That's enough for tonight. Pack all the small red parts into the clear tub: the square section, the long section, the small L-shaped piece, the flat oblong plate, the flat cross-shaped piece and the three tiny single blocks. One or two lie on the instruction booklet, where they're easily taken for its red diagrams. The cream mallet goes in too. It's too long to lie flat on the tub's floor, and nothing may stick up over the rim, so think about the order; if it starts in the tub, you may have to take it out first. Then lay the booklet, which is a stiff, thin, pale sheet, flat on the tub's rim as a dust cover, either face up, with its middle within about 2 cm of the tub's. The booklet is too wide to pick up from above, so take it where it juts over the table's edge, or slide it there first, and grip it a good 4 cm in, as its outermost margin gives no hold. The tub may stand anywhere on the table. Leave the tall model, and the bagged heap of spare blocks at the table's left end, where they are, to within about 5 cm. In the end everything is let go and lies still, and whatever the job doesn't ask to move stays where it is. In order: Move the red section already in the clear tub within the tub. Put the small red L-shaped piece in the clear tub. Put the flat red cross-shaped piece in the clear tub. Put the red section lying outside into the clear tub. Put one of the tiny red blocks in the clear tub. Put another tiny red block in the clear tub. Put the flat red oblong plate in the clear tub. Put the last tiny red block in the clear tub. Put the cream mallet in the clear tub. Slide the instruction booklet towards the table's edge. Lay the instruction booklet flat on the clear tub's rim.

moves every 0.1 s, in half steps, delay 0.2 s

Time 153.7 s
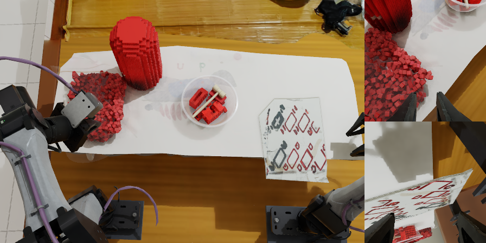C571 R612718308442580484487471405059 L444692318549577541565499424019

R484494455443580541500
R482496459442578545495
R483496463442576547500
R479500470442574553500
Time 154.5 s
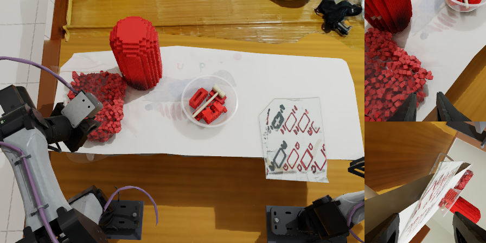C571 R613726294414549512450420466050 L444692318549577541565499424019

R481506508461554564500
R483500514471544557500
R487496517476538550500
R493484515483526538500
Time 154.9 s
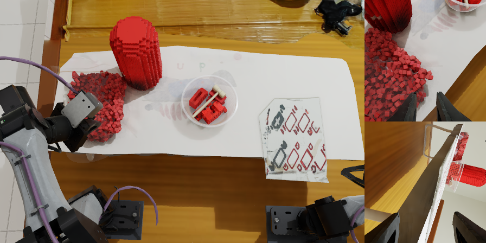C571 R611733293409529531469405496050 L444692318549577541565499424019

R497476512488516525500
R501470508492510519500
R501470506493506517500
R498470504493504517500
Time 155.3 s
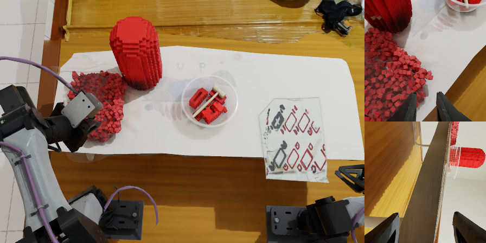C571 R610735294410520540480402504050 L444692318549577541565499424019

R498470502493504517500
R498470502493504517500
R498470502493504517500
R498470502493504517500
R498470502493504517500
R498470502495502514500
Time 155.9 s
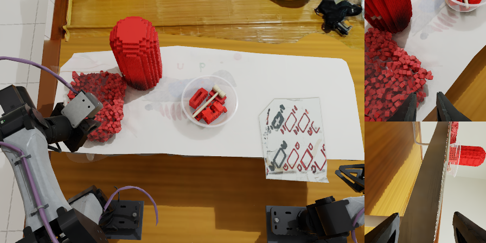C571 R610735295411520540480402505050 L444692318549577541565499424019

R498474500495502512500
R498482500497500510500
R500486500499500508500
R500488500499500506500
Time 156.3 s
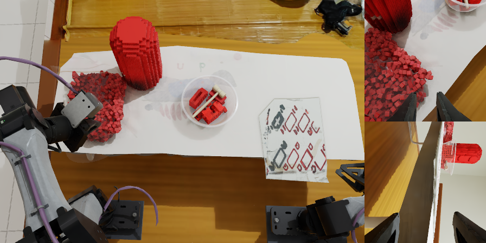C571 R610733295410517541484401507050 L444692318549577541565499424019

R498488498499500506500
R496488498499500506500
R496488498499500506500
R496488498499500506500
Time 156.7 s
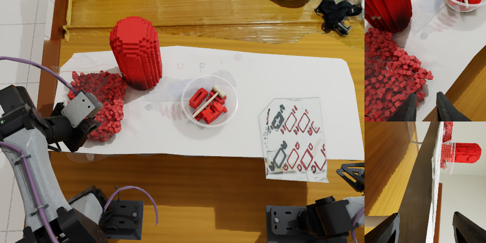C571 R610733295410517541485401507050 L444692318549577541565499424019

R496488498499500506500
R496488498499500506500
R496490498499500506500
R496490498
R498490498
R496490498
R480490504501498510500
R463492509503496516500
R449492512506494518500
R441496515508492517500
R441498513507494511500
R443500511506496503500
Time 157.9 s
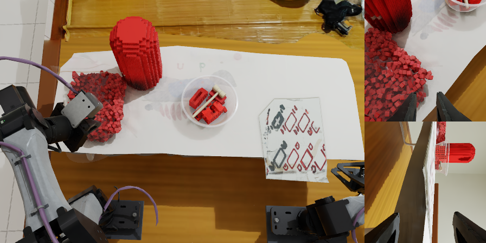C571 R605732296409510541492401507050 L444692318549577541565499424019

R462506507506500497500
R468512507507500491500
R470516507507500487500
R466514505507498487500
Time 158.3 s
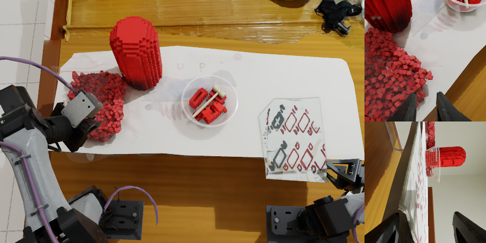C571 R597730297408503539500400507050 L444692318549577541565499424019

R478514506509496485500
R487514507509496485500
R488514505509498483500
R484512505509498485500
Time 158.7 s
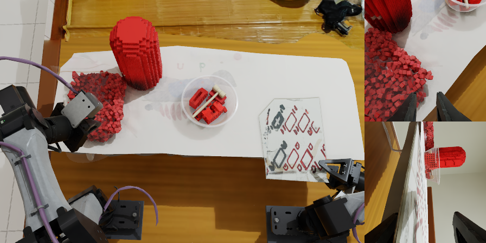C571 R592730297408501540502400508050 L444692318549577541565499424019

R482510504509498485500
R484512505509498485500
R486512505509498485500
R492512505509496485500
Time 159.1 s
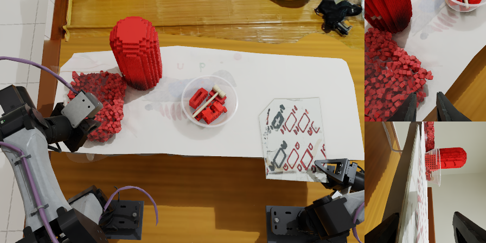C571 R589730298408502540501400507050 L444692318549577541565499424019

R496512504507496485500
R500512504507496485500
R502510504507498487500
R502510504507498487500
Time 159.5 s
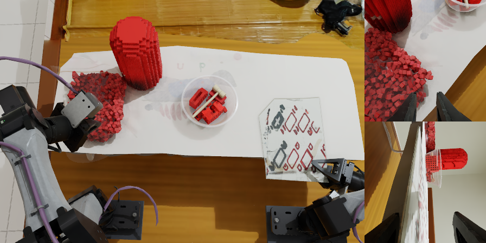C571 R588730298408502540500400507050 L444692318549577541565499424019

R500508504507498487500
R500508502507496487500
R500508502507496487500
R500508502507496487500
R500510502507496487500
R500508502507496487500
R500508502507496487500
R500508502507496487500
R500508502507496487500
R500508502507496489500
R500508502505498490500
R500506500503498494500
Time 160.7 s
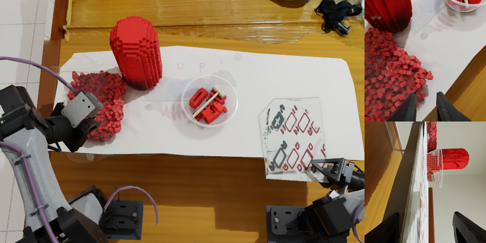C571 R588731298408504540499400506050 L444692318549577541565499424019

R500506500
R502504500
hold
hold
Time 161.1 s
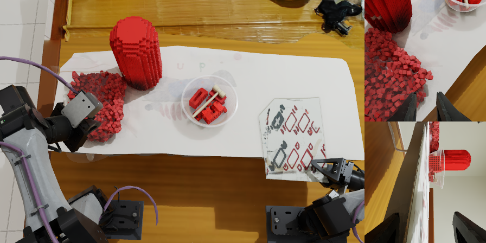C571 R588731298408505539496400505050 L444692318549577541565499424019

hold
hold
hold
hold
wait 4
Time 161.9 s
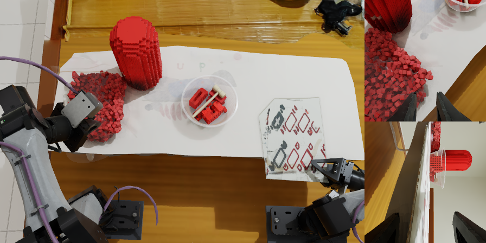C571 R588732298408506539495400504050 L444692318549577541565499424019

R498500500500500500482
R498500500500500500482
R500500500500500500490
hold
hold
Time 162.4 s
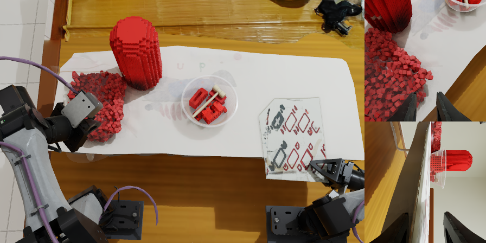C571 R588732298408507539494400504032 L444692318549577541565499424019

hold
R500496500500500500484
R500492500500500500484
R498490500500500500475
R498488500500500502483
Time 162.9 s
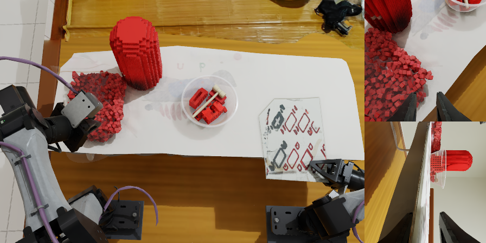C571 R588732299408507539494400504020 L444692318549577541565499424019

R496486498
R496490498
R496486498
R496484498
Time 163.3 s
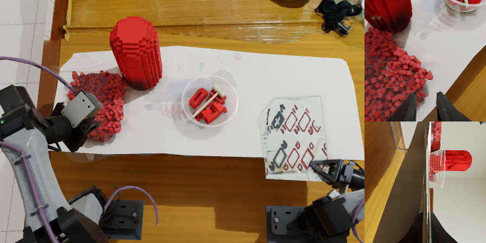C571 R589730299408507539493400503003 L444692318549577541565499424019

R496456498
R496428498499500506498
R496404498497500508498
R496392498495500514498
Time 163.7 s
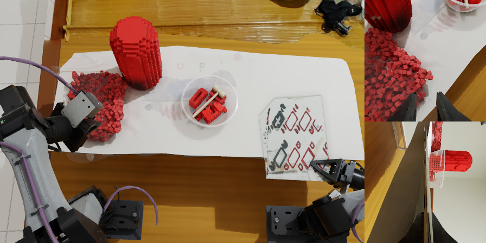C571 R589728299409509539491400502003 L444692318549577541565499424019

R482406504493498517498
R471422509494496519498
R448444521494494519498
R433458534493494517498
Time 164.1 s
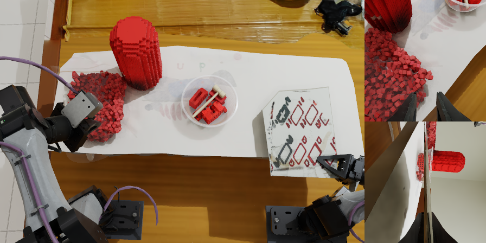C571 R588716299408511538489401500003 L444692318549577541565499424019

R441470535493498515498
R444478543495500510498
R442482547493502509498
R444484547493504509498
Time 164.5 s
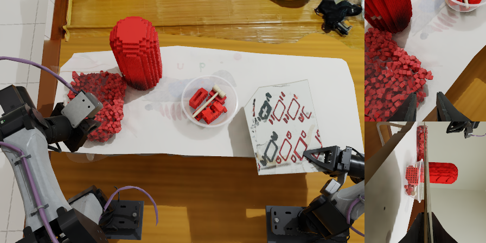C571 R577711302405507529493400500003 L444692318549577541565499424019

R438488550495502506498
R438492554494502505498
R448496549494502505498
R444498553496496502498
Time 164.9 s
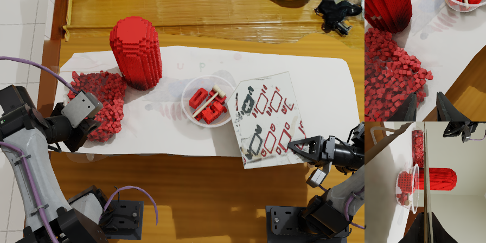C571 R566709307403505523495400500003 L444692318549577541565499424019

R445500557498490502498
R458502550498492502498
R452504546496490502498
R446506547490488503498
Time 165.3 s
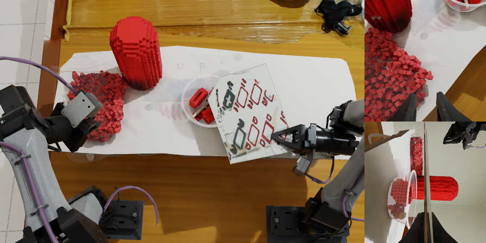C571 R556708314401505513495400498003 L444692318549577541565499424019

R455508542488492503498
R449512541490488503498
R453514538488490503498
R455516542490490503498
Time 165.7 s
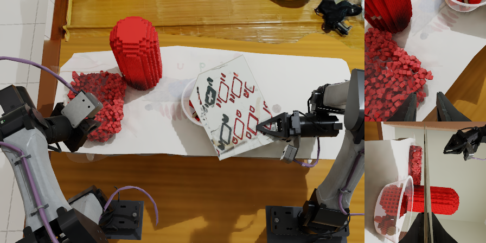C571 R548708319400506502494400494003 L444692318549577541565499424019

R469512531490496503498
R476514524488498503498
R478516522488498503498
R476518526490496503498
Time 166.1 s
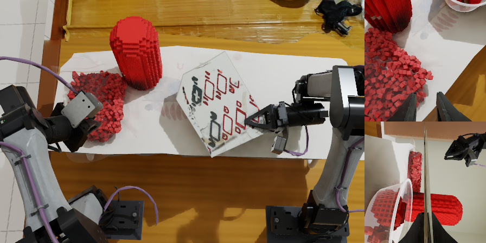C571 R540709323401506492494400494003 L444692318549577541565499424019

R476514522490496503498
R481510518488498501498
R489512515488502501498
R493518513488504501498
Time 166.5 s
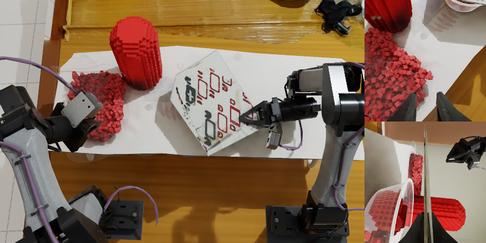C571 R537710326401506487495400493003 L444692318549577541565499424019

R493526513488504503498
R493530513490504503498
R493524511492506503498
R495526506494506503498
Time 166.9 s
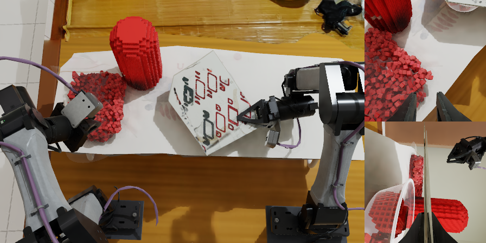C571 R536711327401506485494400495003 L444692318549577541565499424019

R495526506496506502498
R494526505
R494526505
R494526505
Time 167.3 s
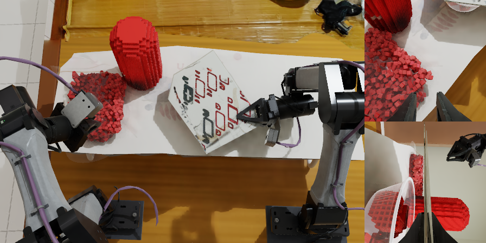C571 R536711327401506486495400497003 L444692318549577541565499424019

R496526504
R496526504
R494530505
R494534505
R496536504
R495540506
R495542506
R495544506
R495544506
R495544506
R497544506
R495544506
R496544504
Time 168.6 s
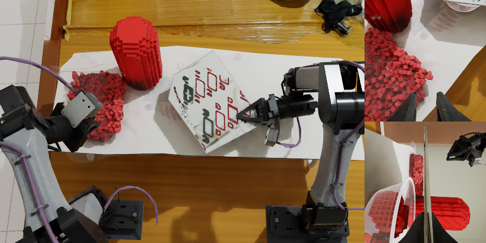C571 R535711327401506486494400499003 L444692318549577541565499424019

R496544502
R496544502
R496546502
R496540502
R496534502506502501498
R496532502508502501498
R496532502510502503498
R496532502510502503498
R496532502512502503498
R496532502508502501498
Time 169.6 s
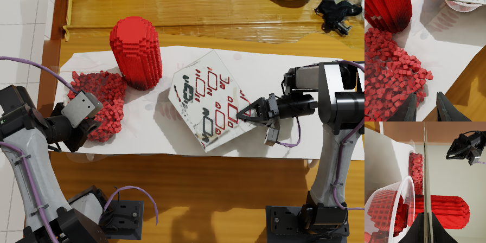C571 R535710328401505487495400498003 L444692318549577541565499424019

R496532502506502501498
R496532502506502501498
R496532502508502501498
R496532502508502501498
